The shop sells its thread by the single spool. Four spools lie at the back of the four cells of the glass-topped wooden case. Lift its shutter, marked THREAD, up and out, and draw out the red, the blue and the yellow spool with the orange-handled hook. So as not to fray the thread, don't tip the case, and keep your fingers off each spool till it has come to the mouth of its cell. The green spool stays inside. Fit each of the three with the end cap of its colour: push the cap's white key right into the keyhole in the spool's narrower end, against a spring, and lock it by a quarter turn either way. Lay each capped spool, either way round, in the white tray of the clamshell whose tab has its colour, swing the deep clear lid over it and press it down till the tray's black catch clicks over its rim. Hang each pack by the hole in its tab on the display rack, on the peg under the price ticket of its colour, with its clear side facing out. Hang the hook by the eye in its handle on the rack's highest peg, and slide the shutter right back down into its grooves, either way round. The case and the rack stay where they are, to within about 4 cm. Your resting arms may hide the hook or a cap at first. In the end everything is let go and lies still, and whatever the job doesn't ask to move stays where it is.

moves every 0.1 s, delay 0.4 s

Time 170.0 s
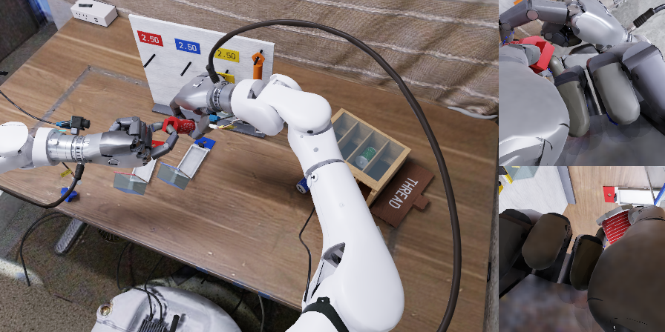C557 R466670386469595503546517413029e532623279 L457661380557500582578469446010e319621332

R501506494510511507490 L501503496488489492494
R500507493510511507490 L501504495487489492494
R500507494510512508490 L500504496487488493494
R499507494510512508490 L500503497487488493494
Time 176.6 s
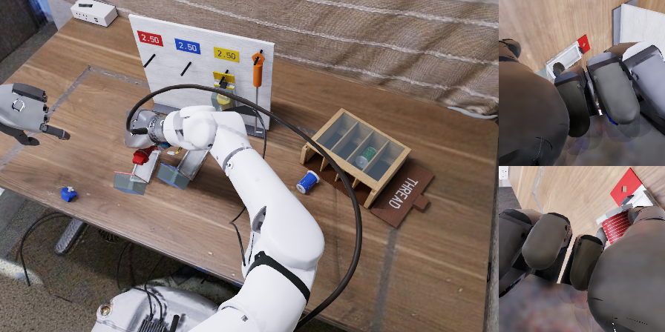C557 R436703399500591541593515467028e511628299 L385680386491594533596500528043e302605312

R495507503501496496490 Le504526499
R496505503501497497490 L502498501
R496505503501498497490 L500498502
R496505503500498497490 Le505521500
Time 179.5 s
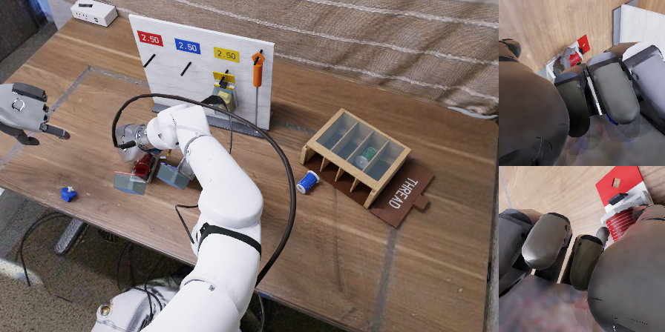C557 R430719402507589545599499485035e493627309 L385680386491594533596499528043e304620311

R501476502
R502474503
R502483503
R502493503
R501498501
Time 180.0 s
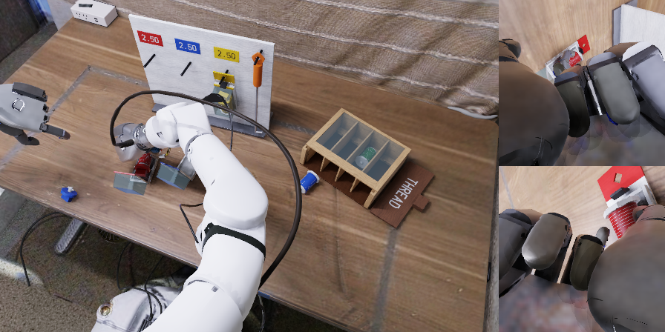C557 R429716401507590544599500485035e494626309 L385680386491594533596499528043e304620311

hold
hold
hold
hold
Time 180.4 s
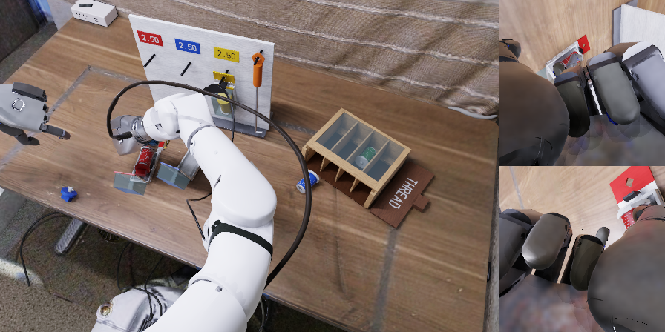C557 R429711402507589545599500485035e497624309 L385680386491594533596499528043e304620311

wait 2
R514494498499502500500 L508493495504501504511
R527488496499504500500 L517487491507502508511
R537484497500505499500 L525483485508504508506
R525489498501504499500 L516490490505503505500e505511504
R525491497501504500506 L516495490505504504510e507520503
R528490494500504501506 L521496490508504504510
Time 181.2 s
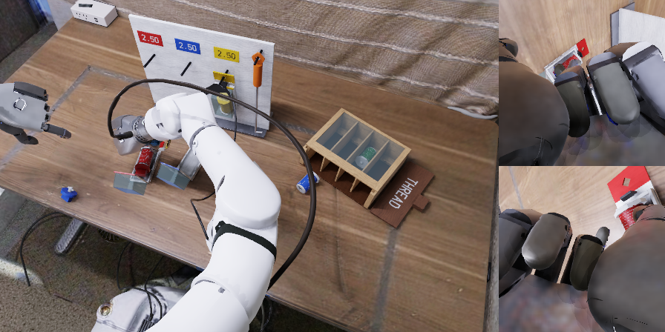C557 R432709401507590543599500484035e499623308 L386678386487592536596502529050e304620311

R538490493499506500500 L525494487510506505505
R526494496500504500500 L516497490506504503500
R525496496500503500500 L516501490506505502509e506515501
R529496493500504500500 L517505491508506503509e508520499
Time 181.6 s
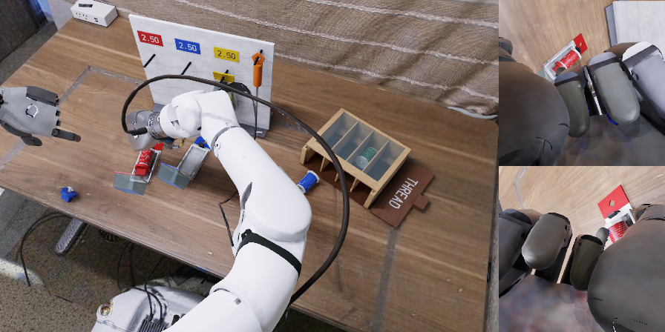C557 R443704400510589544598500478038e509622304 L392675383480587545596509526060e305622313

R537494493499506500500 L523506486509508502500
R526497495499504500500 L515503490506505501500
R526499496500504500507 L515506488505505500500
R530498494500505500507 L516509489508507500500
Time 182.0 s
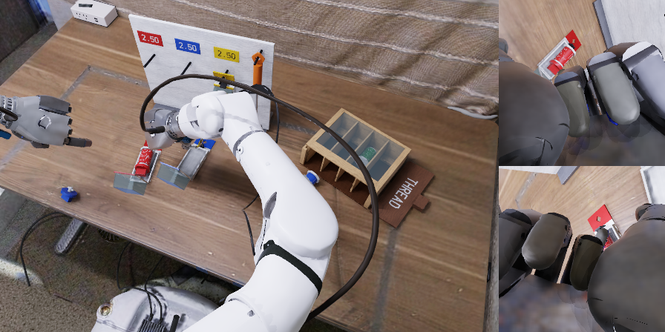C557 R454701398513590543596500472040e516621299 L399674380478580556597512521068e307625313

R539498493500506500500 L520512484508509500500
R526500495500504500500 L513508487504506500500
R525501494500504500500 L513510487504506498500
R529501493499505501500 L515513490507507498500
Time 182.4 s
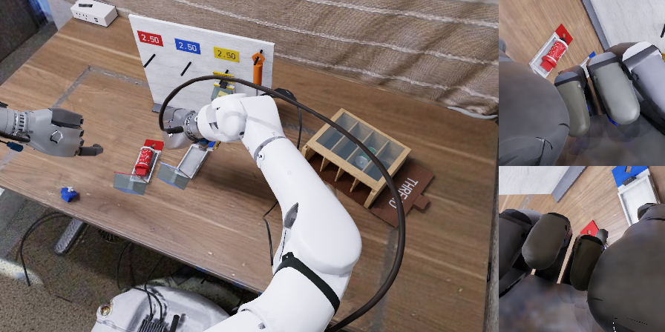C557 R465699396515590541594500466044e522620294 L405676378481572567598512515070e309631312

R539501493499506500500 L518517483507508498500
R526501495500504500500 L512512486504506498500
R525502495500504500500 L512515485503506497500
R529503493500505501500 L513518490506507497500
